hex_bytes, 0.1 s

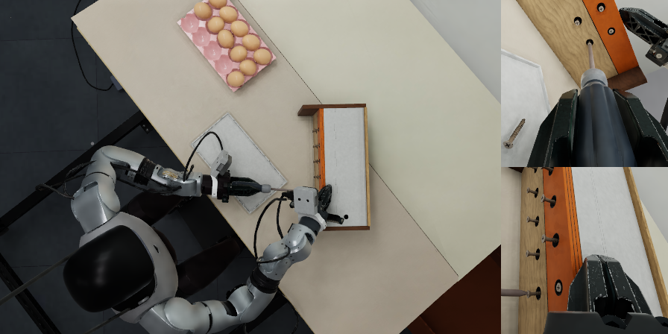R 182 1091 -10, 47 49 74, 81 -58 -13, 0. L 11 1149 -7, 100 6 -6, 3 -87 -48, 26. Camera 1221, 0 100 4, 100 0 0

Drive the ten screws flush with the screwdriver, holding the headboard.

800800800800800800FFF8018068097F680899FFFF
